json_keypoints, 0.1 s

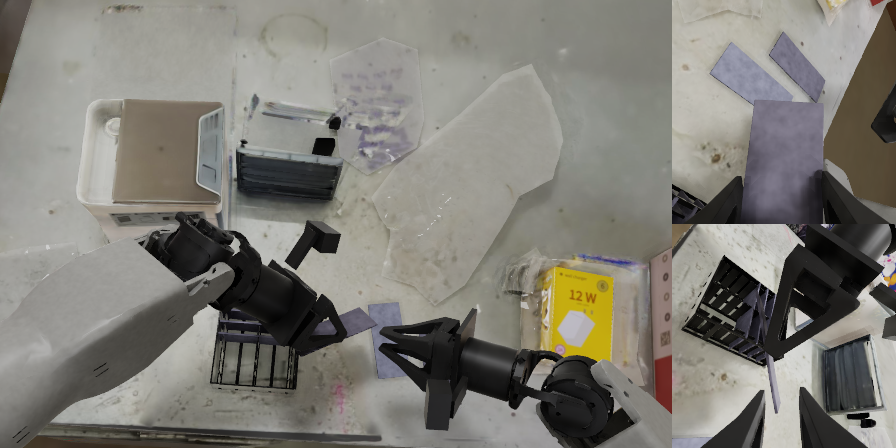R 443 -92 151, 43 79 -43, 74 -3 68, 21. L 478 -25 111, -25 -71 -66, -67 -37 64, 47. Camera 314 79 840, 37 -17 -91, -12 -98 13
{"right": {"points": [391.7, -187.6, 202.3, 428.2, -91.6, 137.0, 458.6, -93.0, 164.9]}, "left": {"points": [507.3, 59.5, 190.7, 455.4, -37.5, 132.2, 500.2, -12.9, 89.6]}}

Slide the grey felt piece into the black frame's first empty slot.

{"right": {"points": [405.4, -189.2, 206.9, 433.2, -93.6, 136.7, 462.7, -90.2, 165.2]}, "left": {"points": [514.7, 59.5, 198.0, 470.7, -28.6, 128.6, 485.0, -22.1, 114.4]}}
